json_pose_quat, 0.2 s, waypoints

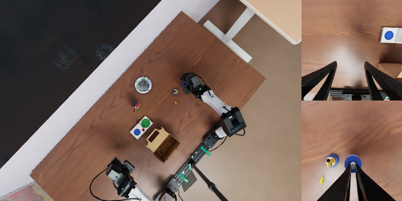R 372 -367 73, 40 -13 -91, -31 -95 0, 12. L 328 284 183, 25 1 -97, -1 -100 -1, 62. Camera 358 -5 1345, 10 -9 -99, -75 -66 -1
{"right": {"position": [0.372, -0.367, 0.073], "rotation": [0.034, 0.964, -0.156, 0.214], "gripper": 0.012}, "left": {"position": [0.328, 0.284, 0.183], "rotation": [0.005, -0.992, 0.006, -0.125], "gripper": 0.062}}

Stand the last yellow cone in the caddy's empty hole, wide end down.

{"right": {"position": [0.363, -0.367, 0.046], "rotation": [0.029, 0.970, -0.151, 0.188], "gripper": 0.000}, "left": {"gripper": 0.061}}
